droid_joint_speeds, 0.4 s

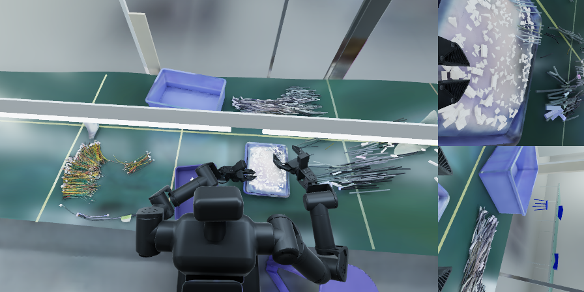R joints 23 -39 -27 -130 -40 34 21, 490 -320 275, 86 41 -30, 44 -90 5, 108. L joints -32 13 -60 -89 18 34 -23, 419 -195 61, 21 -81 -55, -96 -26 1, 20. Camera -110 -24 1345, 49 3 -87, 5 -100 -1

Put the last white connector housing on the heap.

[0.00, 0.00, 0.00, 0.00, 0.00, 0.00, 0.00, 0.00, 0.01, 0.02, 0.02, -0.07, 0.01, 0.08, 0.02, 0.74]
